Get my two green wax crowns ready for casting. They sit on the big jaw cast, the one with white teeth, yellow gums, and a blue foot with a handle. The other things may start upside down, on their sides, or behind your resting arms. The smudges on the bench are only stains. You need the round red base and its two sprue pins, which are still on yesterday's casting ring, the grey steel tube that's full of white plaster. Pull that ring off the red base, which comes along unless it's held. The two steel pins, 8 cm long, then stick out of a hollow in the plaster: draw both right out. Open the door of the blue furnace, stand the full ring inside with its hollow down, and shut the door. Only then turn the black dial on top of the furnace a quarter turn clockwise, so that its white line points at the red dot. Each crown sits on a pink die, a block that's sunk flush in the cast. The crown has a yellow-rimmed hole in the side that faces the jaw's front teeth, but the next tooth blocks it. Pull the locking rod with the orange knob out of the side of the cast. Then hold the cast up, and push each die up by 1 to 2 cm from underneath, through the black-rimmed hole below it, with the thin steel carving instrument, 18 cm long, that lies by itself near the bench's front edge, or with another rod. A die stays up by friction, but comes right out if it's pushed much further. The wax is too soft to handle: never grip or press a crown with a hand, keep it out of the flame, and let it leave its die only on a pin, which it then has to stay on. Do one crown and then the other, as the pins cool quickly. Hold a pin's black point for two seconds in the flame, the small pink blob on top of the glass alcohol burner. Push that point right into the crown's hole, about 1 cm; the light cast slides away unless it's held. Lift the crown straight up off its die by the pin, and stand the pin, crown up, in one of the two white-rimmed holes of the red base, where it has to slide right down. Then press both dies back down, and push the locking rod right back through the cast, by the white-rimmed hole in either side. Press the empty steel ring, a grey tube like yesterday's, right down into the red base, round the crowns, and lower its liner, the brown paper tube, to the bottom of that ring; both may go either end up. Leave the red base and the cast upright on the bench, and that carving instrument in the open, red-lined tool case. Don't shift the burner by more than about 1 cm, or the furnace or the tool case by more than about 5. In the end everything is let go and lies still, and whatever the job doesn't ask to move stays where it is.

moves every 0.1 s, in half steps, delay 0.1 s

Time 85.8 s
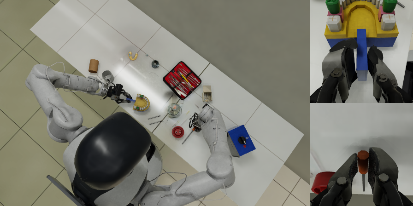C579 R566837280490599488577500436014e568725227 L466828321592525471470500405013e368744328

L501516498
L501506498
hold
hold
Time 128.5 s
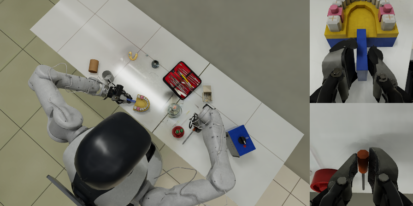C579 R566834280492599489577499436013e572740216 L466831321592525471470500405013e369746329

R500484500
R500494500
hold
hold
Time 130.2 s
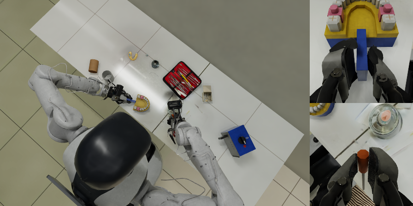C579 R526794292481586547598514515013e575732194 L466831321592525471470500405013e369746329

R391474537543466509490
R389482535543468511490
R388488532544472514490e491558527
R388496530545472516490e486570527
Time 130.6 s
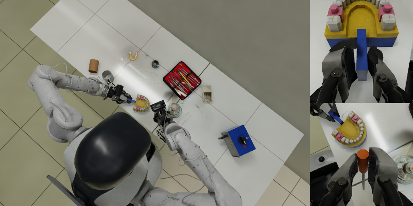C579 R505787301463566566590509542013e575737196 L466831321592525471470500405013e369746329

R387498530544470520490
R405508524539472523490
R421514518535472524490
R454520510522480518490
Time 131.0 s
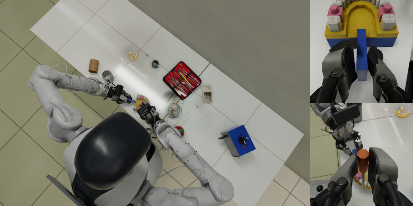C579 R480785308438530573576501565013e571751203 L466831321592525471470500405013e369746329

R478522506513484514490e483536508
R493514504506492508490e489524501
R501506504
hold
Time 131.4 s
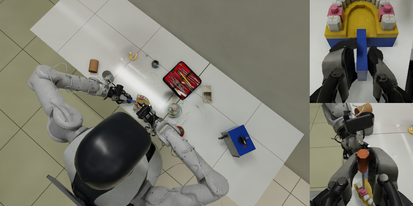C579 R476788309429519568570501572013e569757206 L466831321592525471470500405013e369746329

hold
hold
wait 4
R501510498
R501520498
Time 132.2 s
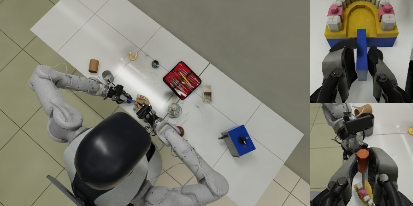C579 R476788309430518569570501572013e569757206 L466831321592525471470500405013e369746329

R501528498
R499530496
R499528496
R497530495
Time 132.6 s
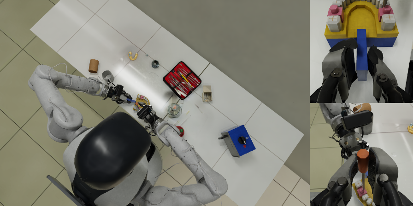C579 R476792309430517569570501571013e568759206 L466831321592525471470500405013e369746329

R499520498
R499512496
R499482496
R499458496
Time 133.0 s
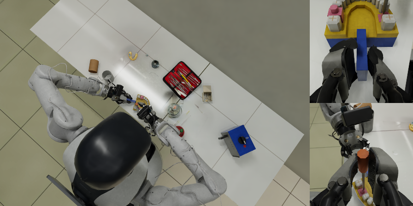C579 R476794309430518569570501571013e568759206 L466831321592525471470500405013e369746329

R509456527
R518470557
R524486575e487510540
R525494579e482516543
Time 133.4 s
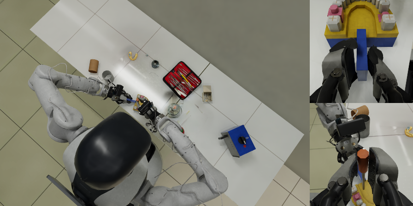C579 R478787316429518568570502572013e568758210 L466831321592525471470500405013e369746329

R518506558
R511514536
R504524516
R501532504
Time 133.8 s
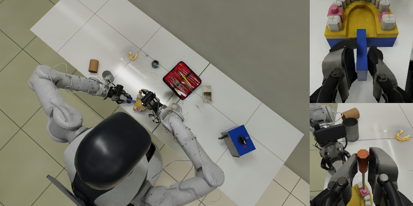C579 R481788327430518569570501571013e565760216 L466831321592525471470500405013e369746329

R499538498
R499538496
R499526496
R499516496
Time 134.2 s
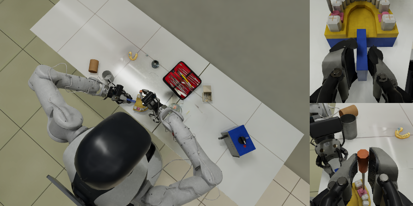C579 R481793327430517569570501571013e564762217 L466831321592525471470500405013e369746329

R497490495
R497470495
R501460498
R502462501
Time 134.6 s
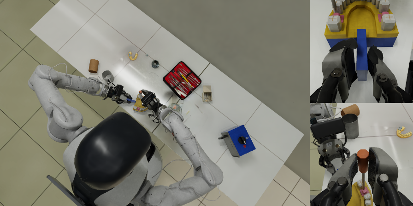C579 R481791327429518568570502572013e564761216 L466831321592525471470500405013e369746329

R502480501e500502494
R500492500e497508495
hold
hold
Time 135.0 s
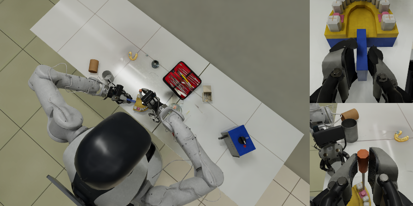C579 R481787327430518569570501571013e565761216 L466831321592525471470500405013e369746328

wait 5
R502480494 L501490498518498496490
R503462490 L501478496533496494490
R508436479 L503468490547494496490
R511426468 L508462486557494496490
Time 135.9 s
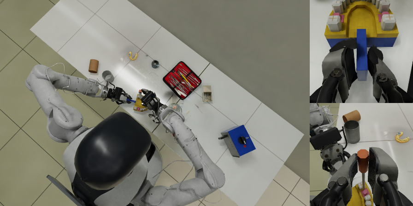C579 R481782325429519568570502572013e566759214 L466829320593528477472517406013e367743328

R513426468 L511462480559494497490
R512432470 L512464476557494496490
R508450479e507494475 L510470478556496492490
R506466485e503502482 L510474480556498490490
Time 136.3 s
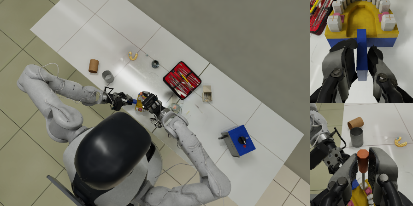C579 R483770319429519568570502572013e570754208 L468823318594532494476554419013e362738326

R502486492 L508484484557498486490
R501496498 L508486486557502482490
L503496490552504483490
L501500496553504481490
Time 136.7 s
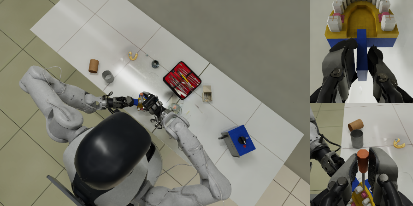C579 R484766317430518569570501571013e570754206 L471818315598520507485589456013e364742325

L501502498550504482490
L499504502547502486490e499542481
L499502504536500489490e493532480
L497502505524496494490
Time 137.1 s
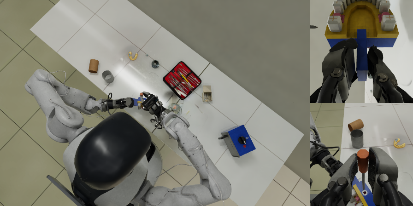C579 R484766317430518569570501571013e570754206 L471817315600505508496600492013e365749324

L498500501513498497490
hold
hold
hold
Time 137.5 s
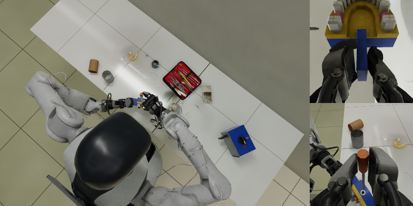C579 R484766317430518569570501571013e570754206 L470817315600502509498600500013e365751322

hold
R501510498
R501518498
R501524498
R502526499
R502522499
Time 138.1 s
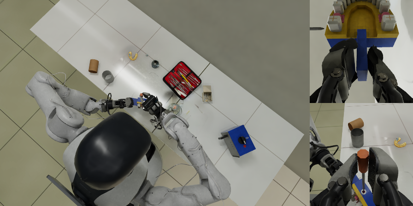C579 R483769317429518569570501572013e570755206 L470817315600502509498600500013e365751322

R502520499
R502518501
R502518501
R500516500
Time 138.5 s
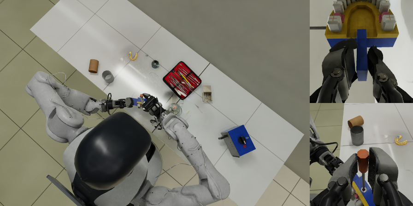C579 R484772317430518569570501571013e569756205 L470817315600502509498600500013e365751322

R501516498
R501512498
R502506501
hold
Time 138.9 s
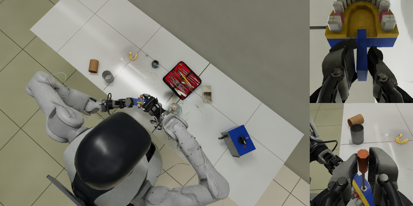C579 R483774316430518569570501571013e569757205 L470817315600502510498600500013e365751322

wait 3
R500522500
R502540501501500502490
R502560499
R501568498
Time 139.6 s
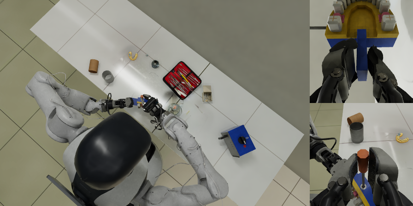C579 R484779317429517569570501572013e568759205 L470817315600502510498600500013e365751322

R498570499
R498570499
R500556500e484530498
R501544498e485526496
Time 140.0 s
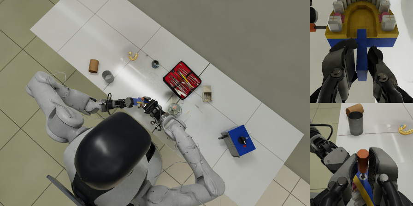C579 R484792317429517569570501572013e566763205 L470817315600502510498600500013e365751322

R500530500
R500524500
R500514500
R500506500
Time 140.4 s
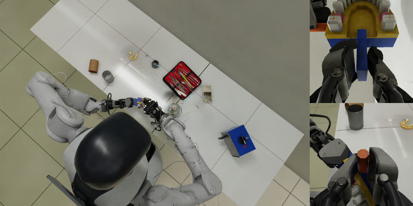C579 R484798317429517569570501571013e564767205 L470817315600502509498600500013e365751322

hold
hold
R501502498498500499519
R501502498498500499519
R500500500500500500515
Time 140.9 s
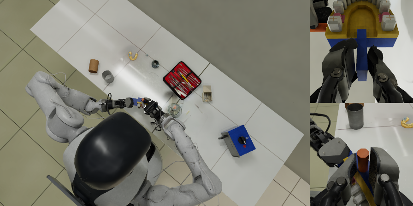C579 R484799317429517569570502571016e564767205 L470817315600502509498600500013e365751322

hold
hold
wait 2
R520494478
R542490459
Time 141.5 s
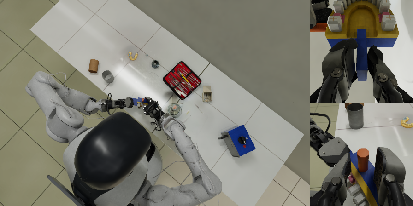C579 R484798316429517569570502572031e564766203 L470817315600502509498600500013e365751322

R568494439503510503500
R579496428507518504500
R587512422505522505527
R590520425507524506527e490476396
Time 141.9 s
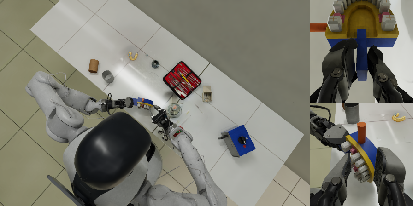C579 R496797305433514573574501567031e567762190 L470817315600502509498600500013e365751322

R587522422503522503534e487468401 L500500500485498502490
R586516419500522500521 L501502498471498507490
R582506416499520498523 L502500494461498508490e486480498
R579502411499516498514 L501498496454496510490e483476495
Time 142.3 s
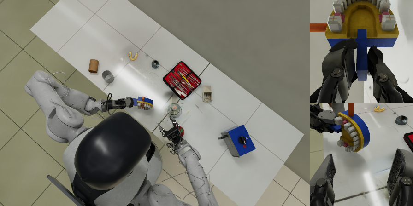C579 R514800289445509583584501555074e565754170 L470818315599506511496599489013e365750323

R577502411498514499518 L499498496451494512490
R576502408496512499512 L499498498451494512490
R576500408496512499514 L500496500450496509490
R576500408499512498508 L499498504450498508490
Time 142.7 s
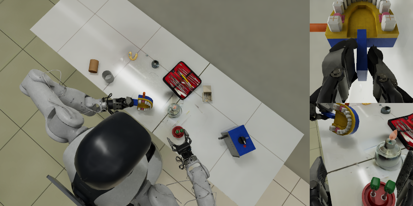C579 R529800271454510588589501546096e562740156 L470819315598519511489588453013e362745323

R571502411499510498500 L498502508451500504490
R568502417498508499500 L497504512452502502490
R554502438498506499500 L495512517451504504490
R539504454498506499500 L496514522451504504490
